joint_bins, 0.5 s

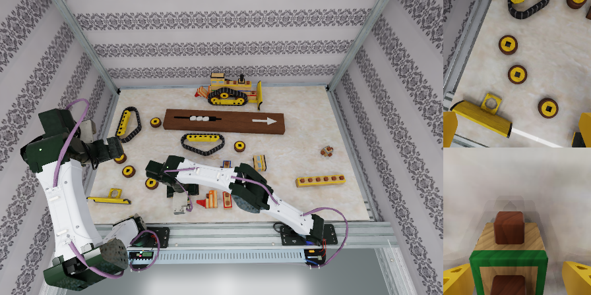R joints 70 146 131 -74 1 -114, 164 160 12, 1 1 -100, -9 100 1, 66. L joints 27 62 77 -76 3 3, 215 390 258, 44 16 -88, 35 -94 0, 93. Camera -102 2 848, 49 1 -87, -1 -100 -1

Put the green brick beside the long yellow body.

128 129 129 128 128 128 178 128 128 128 128 128 128 255
